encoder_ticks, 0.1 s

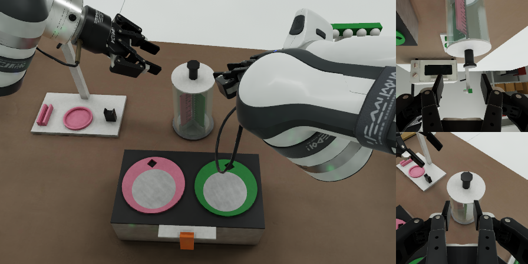R joints 40 -8 4 -133 60 179 -60, 511 -15 281, 57 57 -59, 70 -71 0, 34. L joints -6 -4 -12 -122 -64 128 -76, 562 132 258, 20 -77 -61, 98 20 6, 56. Camera 36 4 733, 59 4 -81, 9 -100 1
2499,1953,2091,531,2732,4089,1368,34,1976,2001,1914,655,1320,3504,1188,56

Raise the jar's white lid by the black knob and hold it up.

2499,1957,2092,533,2730,4091,1370,34,1965,2020,1902,658,1284,3534,1170,56
